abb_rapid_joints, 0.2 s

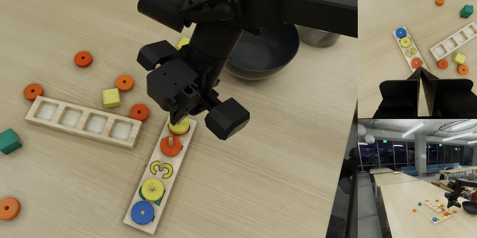R joints -20 132 124 -72 -24 -65, 483 -100 88, 30 33 -89, 74 -68 0, 0. Camera 456 129 549, 4 -44 -89, -100 -9 -1
MoveAbsJ [-20.0,131.7,124.4,-71.8,-24.4,-65.1], vmax, fine, tool0;
g_MoveTo 0.0;

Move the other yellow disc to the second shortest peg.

MoveAbsJ [-20.2,131.6,123.6,-71.2,-24.5,-65.4], vmax, fine, tool0;
g_MoveTo 40.0;
